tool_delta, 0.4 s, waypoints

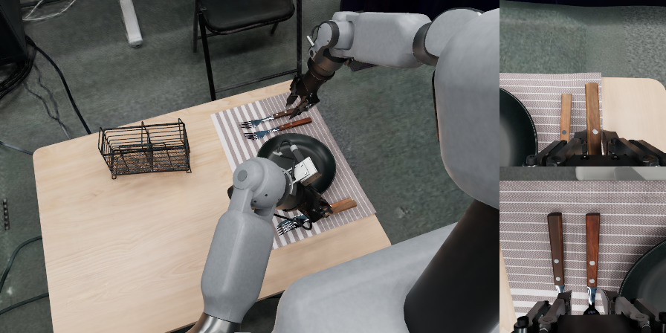R 102 969 792, -37 93 1, 32 14 -94, 30. L 185 964 490, 59 78 20, 35 -3 -94, 14. Camera 1036, -1 84 54, 100 1 0

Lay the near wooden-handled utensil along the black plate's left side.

R495504496499496504501 L496460440469534475486
